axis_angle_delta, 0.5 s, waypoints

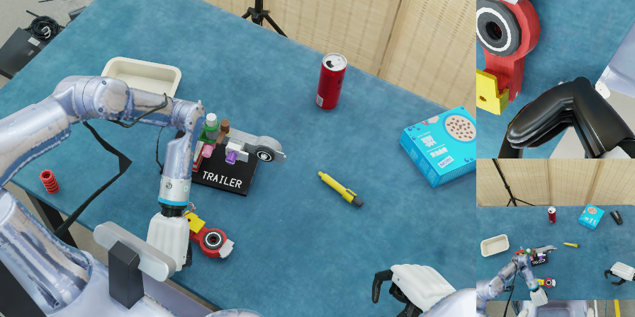R 300 -317 130, -55 53 -65, 74 67 -7, 28, tips -23 94 112, -43 115 138, -31 76 72, -48 78 65, -63 79 55. L 221 97 10, 15 32 -94, -93 -28 -24, 18, tips 8 96 110, 30 112 137, 28 79 84, 44 75 72, 59 76 62. Camera -125 -304 1135, 46 31 -83, 55 -83 0

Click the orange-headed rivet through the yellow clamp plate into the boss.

right rotation: 0.91 0.26 0.32 0.1; gripper: 3.5; thumb: 0.0 0.0 0.0; index: 0.0 0.0 0.0
left position: 1.8 -1.6 6.6; rotation: 0.02 -0.01 1.00 14.0; gripper: 0.0; thumb: 0.0 0.0 0.0; index: 0.0 0.0 0.0; little: 0.0 0.0 0.0
